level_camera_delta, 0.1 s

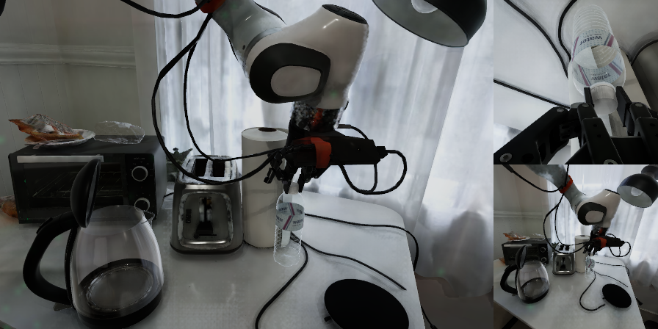R 109 247 576, -7 93 37, -98 0 -19, 27. Camera 440, 1 33 94, 100 -4 0

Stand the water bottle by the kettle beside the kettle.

R496481489499501500487
